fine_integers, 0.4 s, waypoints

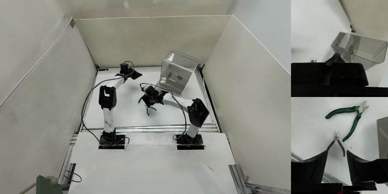R 281 6 103, 43 36 -83, 64 -77 -1, 55. L 556 86 159, 64 -60 -48, 28 -40 87, 0. Camera -182 20 954, 52 2 -85, 0 -100 -2
28142,561,10329,-26535,-9533,-8173,5539,55586,8579,15865,19853,7436,5625,0

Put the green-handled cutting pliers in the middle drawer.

28122,1191,8901,-27218,-9331,-7352,5648,55568,8256,15111,19986,6921,5316,0
